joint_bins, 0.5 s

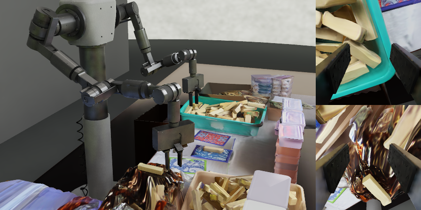R joints 154 -79 -74 -33 -9 96 22, 636 -477 202, 1 1 -100, -65 -76 -2, 47. L joints -107 -85 117 -100 -12 108 -8, 490 366 163, 7 -3 -100, -36 -93 0, 49. Torso joints 400. Base. Camera 1018 -1658 910, -33 88 -34, 93 36 0

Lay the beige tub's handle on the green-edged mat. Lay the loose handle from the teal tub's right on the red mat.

128 128 128 128 128 128 128 124 128 128 128 128 128 128 128 132 128 147 130 128
